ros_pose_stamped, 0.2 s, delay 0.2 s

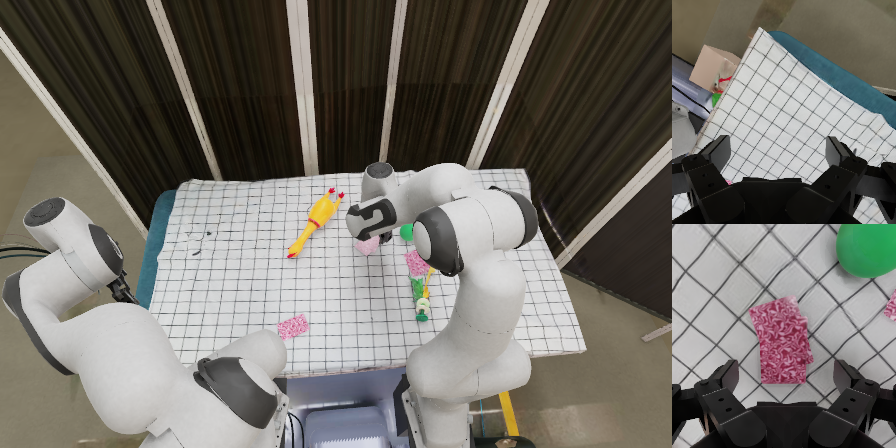R 500 -105 66, 1 0 -100, -71 -70 0, 85. L 210 521 315, 0 0 -100, 84 54 0, 85. Camera -198 30 1210, 54 -1 -84, -3 -100 0
right_pose: {position: {x: 0.5001, y: -0.1055, z: 0.0659}, orientation: {x: 0.923, y: -0.384, z: 0.004, w: 0.001}}
right_gripper: {position: 0.0846}
left_pose: {position: {x: 0.2104, y: 0.5205, z: 0.3154}, orientation: {x: -0.479, y: -0.878, z: 0.002, w: 0.000}}
left_gripper: {position: 0.0850}

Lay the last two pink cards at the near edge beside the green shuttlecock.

right_pose: {position: {x: 0.5032, y: -0.1065, z: 0.0650}, orientation: {x: 0.927, y: -0.376, z: 0.000, w: 0.000}}
right_gripper: {position: 0.0845}
left_pose: {position: {x: 0.2103, y: 0.5205, z: 0.3152}, orientation: {x: -0.479, y: -0.878, z: 0.002, w: 0.000}}
